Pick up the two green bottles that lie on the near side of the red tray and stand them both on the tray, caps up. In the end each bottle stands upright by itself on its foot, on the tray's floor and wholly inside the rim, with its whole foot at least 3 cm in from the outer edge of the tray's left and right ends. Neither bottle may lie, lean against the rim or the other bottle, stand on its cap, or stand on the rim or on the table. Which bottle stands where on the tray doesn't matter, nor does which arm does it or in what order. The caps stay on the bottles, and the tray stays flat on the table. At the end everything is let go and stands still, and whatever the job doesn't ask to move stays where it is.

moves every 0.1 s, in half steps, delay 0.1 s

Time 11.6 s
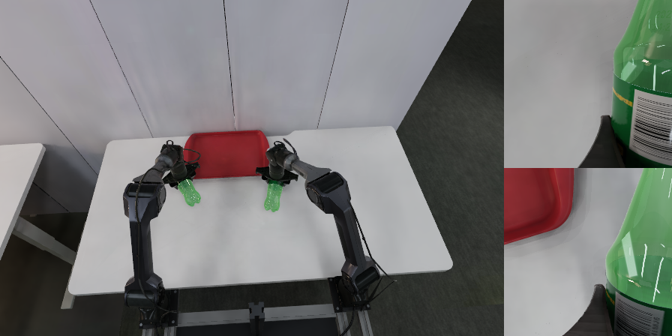C556 R526758408503599510598499479059 L429759407494600505583502556059

L504486504
L504486504
R493480509506496505490 L507468513510506501490
R484460519513490509490 L510450523520510500490
R471442533523482516490 L515434536532516501490
R460436542530476521490 L520428546540522500490
R451438550538472524490 L523432550542526500490
R447440549540472524490 L523436552544526502490
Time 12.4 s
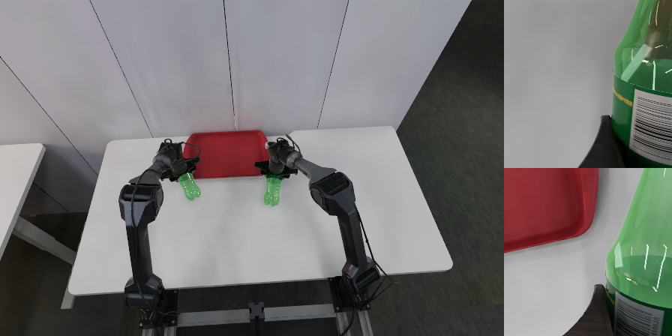C556 R522748413493597523599510490059 L431748413496597525588492547059

R445444551540472524490 L525442553546524502490
R445444551542472522490 L525444551546524502490
R447446551542474522490 L527446553546524502490
R447446553544474520490 L527446553548524505490
R447446553546476519490 L527448553550522505490
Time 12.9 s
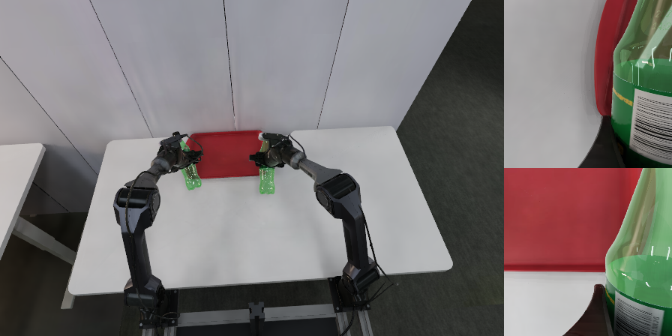C556 R513738423474586544597523512059 L435740423500585552594482529059

R449446553548478519490 L529448553550522505490
R449448553550478519490 L529450553550520507490
R450448555551480517490 L529450553550518507490
R452452556553482515490 L529452553552518507490
R454458556553484515490 L527458553551518509490
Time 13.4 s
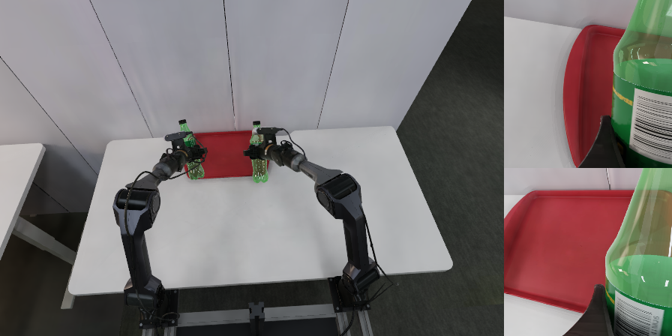C556 R503729433458565563591526533059 L440732433506565576597480510059

R455472554551486511490 L527468551551516511490
R457480554551488511490 L525478549549514511490
R462482559553492509490 L526486547549512511490
R464480561555496511490 L524488546549510509490
R464480561557496512490 L524492546551508511490
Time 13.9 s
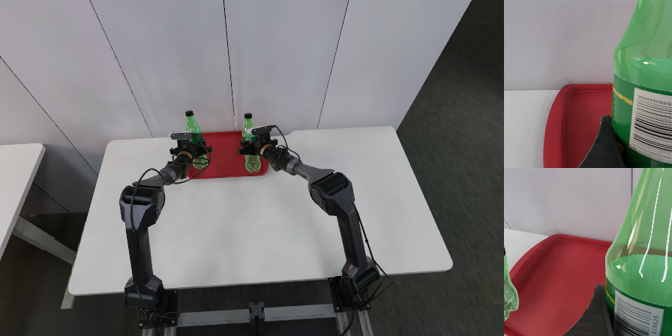C556 R495728443448540575585518549059 L445730442511538592599487493059

R466484559559498512490 L521494548551506511490
R468500559559500510490 L521504550553504511490
R473510554555502509490 L520510546551504509490
R482508538542504506490 L513504533539502508490
R492510525529504507490 L506508521528500505490
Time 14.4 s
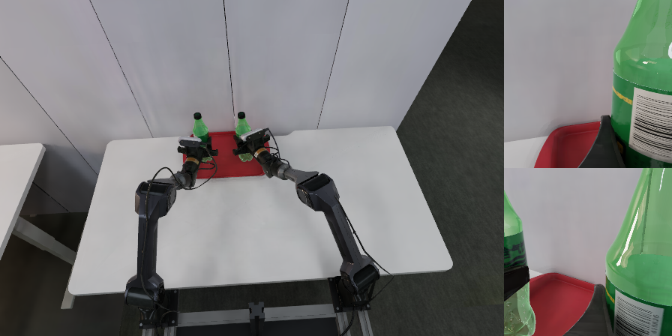C556 R488733453445512583583504555059 L449737451514511598599497486059

R496508516522504506490 L505506515520500502490
R499506514518502506490 L503506510516498502490
R499508512516502506490 L503506508514498501490
R501506510514502505490 L503504508512498501490
R503500508512504505490 L501498506510498499490
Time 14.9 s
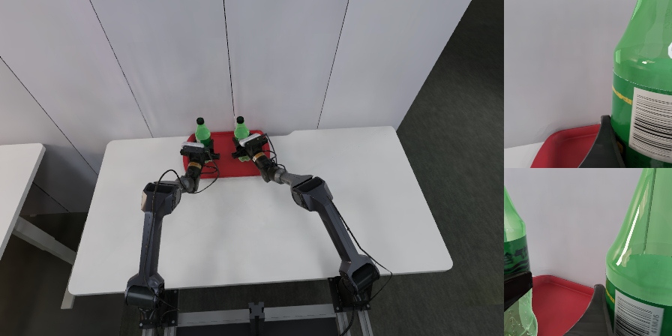C556 R487738455445506583584502555059 L449742452514505599599500486059

R503498506512504503490 L499496506508498499490
R503502506510504503490 L500500504508498499490
R504508504508502503490 L500506504506498499490
R504510504506502503490 L500508504
R504508504 L500506502
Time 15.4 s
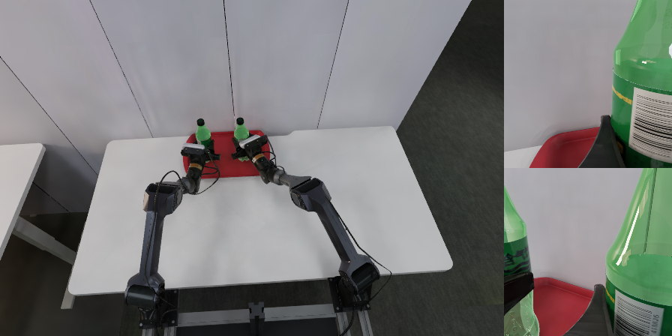C556 R487738455445503584584500555059 L449742453514501599599500486059

R506508505 L500506502
R506508503 L500506502
R506508503 L500506502
R506508503 L500506502
R506508503 L500506500
R506508503 L500506500
R506508503 L500506500
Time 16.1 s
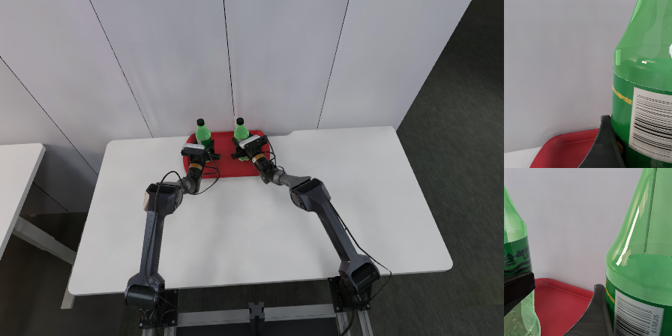C556 R487739455445502584584500555059 L449742453514501599599500486059

R506508503 L500506500
R504508502 L500506500
R504508502 L500506500
R504506502 L500506500
R504506500 L500506500
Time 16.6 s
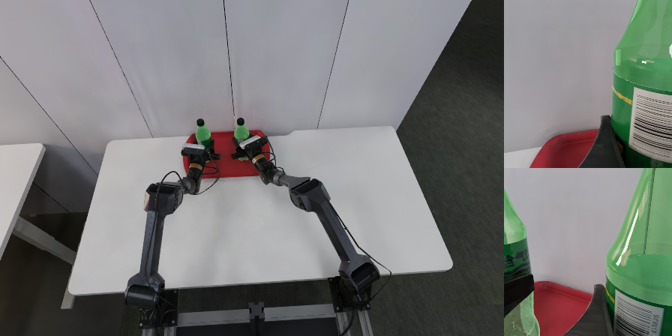C556 R487738455446500584584501554059 L449742453514500599599500486059

R504506502 L500506500
R502506500 L500506500
R502506500 L498504500
R504506502 L500504500
R504506502 L500504500
R504506500 L500504500
R502506500 L498504500
R502508500 L498504498
R504506500 L500504498
R504506500 L500504500
R504506502
R502506500 L498504498
R502506500500500498540 L498504498498500502540
R504504502500500498540 L500502500498500502540
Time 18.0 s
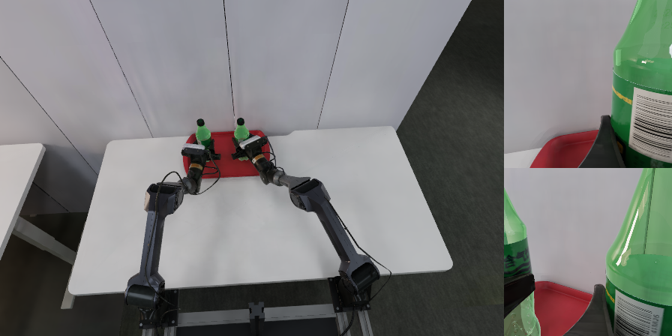C556 R487739455446500584584500554066 L449742453513500599599500487066

R504504502500500498532 L500502500498500500534
R504496502500502500512 L498496500500500500514
R509490491 L497488486
R514486481 L495484471
R528478462 L491474447
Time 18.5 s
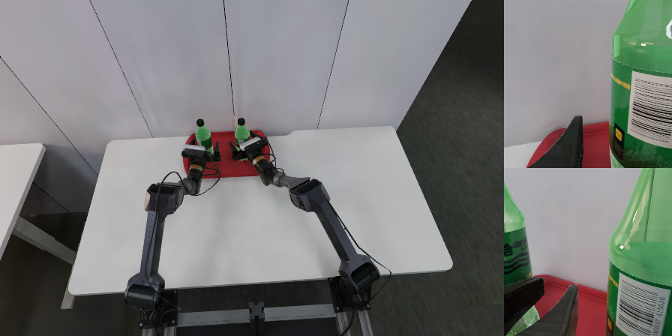C556 R488742454446503584584500554098 L449746451513503599599501487099

R535462449 L489456431504500498500
R528458461 L491452449
R528454457500500500500 L491446447500500500500
R531454451494500497500 L490444441494500501500
R528458457494500497500 L491450449
